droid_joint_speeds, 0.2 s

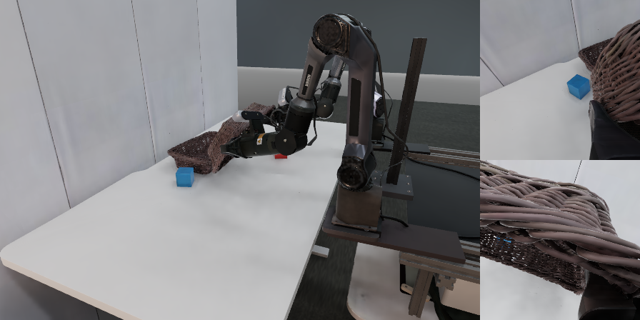R joints 57 110 -38 54 -67 -37, 353 -62 188, 97 16 -19, 21 -94 28, 13. L joints -10 96 -16 10 -58 11, 353 217 173, 90 -28 -32, -36 -90 -22, 16. Camera -13 976 505, 36 -84 -40, -92 -39 -1

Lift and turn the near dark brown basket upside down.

[0.07, 0.13, 0.06, 0.13, 0.15, 0.16, 0.90, -0.03, 0.27, 0.07, 0.00, -0.05, -0.04, 1.00]
